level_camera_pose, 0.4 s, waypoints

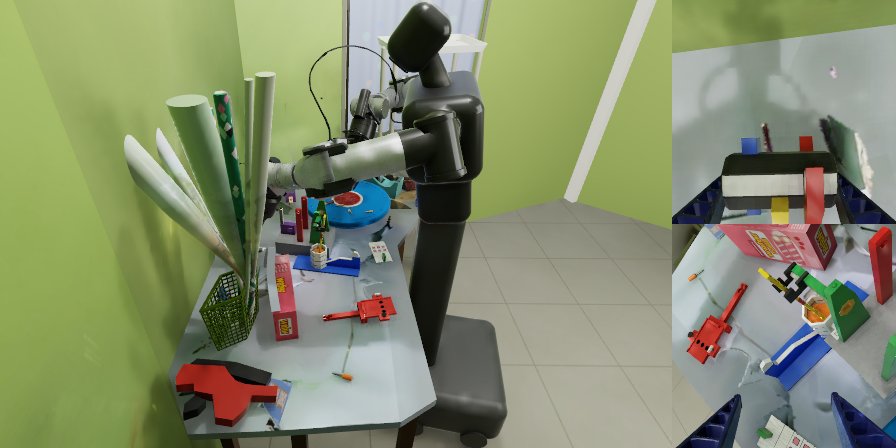R 38 646 1156, -30 66 -69, -60 43 68, 59. L -300 810 1060, -47 88 6, 12 0 99, 66. Camera 886, 0 57 82, 100 0 0
R510662539470566431440543568059 L425703515453588506512500599066

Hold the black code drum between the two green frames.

R510662539470566431440543568060 L453678500464592487480507598025
